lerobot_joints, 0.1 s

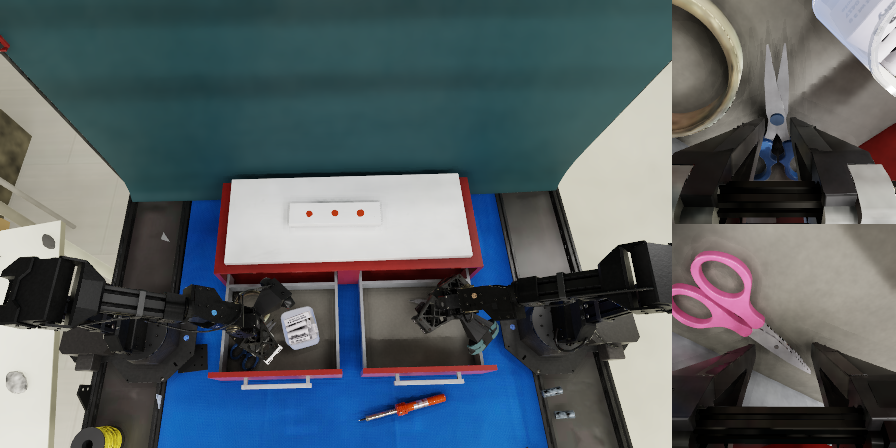R joints -7 -4 53 -17 30 -127, 66 -198 22, 18 18 -97, -69 73 1, 41. L joints 1 -5 52 -6 41 -43, -12 218 27, -5 -5 -100, -66 -74 7, 17. Camera -158 30 1012, 41 0 -91, -2 -100 0
{"right_j1.pos": -7.2, "right_j2.pos": -3.8, "right_j3.pos": 53.4, "right_j4.pos": -16.7, "right_j5.pos": 29.9, "right_j6.pos": -127.0, "right_grip.pos": 65, "left_j1.pos": 0.7, "left_j2.pos": -4.9, "left_j3.pos": 51.5, "left_j4.pos": -5.6, "left_j5.pos": 40.9, "left_j6.pos": -43.1, "left_grip.pos": 28}

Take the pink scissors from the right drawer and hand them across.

{"right_j1.pos": -7.2, "right_j2.pos": -3.8, "right_j3.pos": 53.4, "right_j4.pos": -16.7, "right_j5.pos": 29.9, "right_j6.pos": -127.0, "right_grip.pos": 58, "left_j1.pos": 0.7, "left_j2.pos": -4.9, "left_j3.pos": 51.5, "left_j4.pos": -5.6, "left_j5.pos": 40.9, "left_j6.pos": -43.1, "left_grip.pos": 8}
